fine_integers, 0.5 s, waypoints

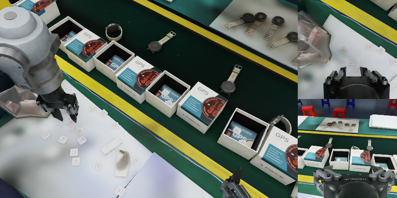R 432 -235 175, 82 9 -57, 11 -99 0, 102. L 328 240 33, -1 -1 -100, 50 -86 1, 38. Camera 216 -123 646, 41 31 -86, 60 -80 0
43158,-23457,17527,-27410,-1501,-14306,10180,32818,23974,3291,30251,8170,-129,3755

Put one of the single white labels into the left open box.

43158,-23457,17527,-27410,-1501,-14306,10180,32726,24437,939,30275,8249,-110,3653
